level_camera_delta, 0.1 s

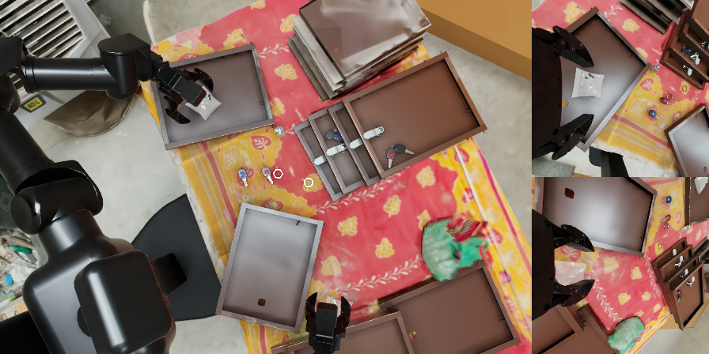R 176 1146 -238, 22 86 46, 98 -18 -11, 66. L -197 1171 323, 34 92 -18, -58 5 -81, 105. Camera 1229, 0 100 9, 100 0 0

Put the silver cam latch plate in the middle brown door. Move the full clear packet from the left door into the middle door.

R514517484477482504480 L504517516503515512500
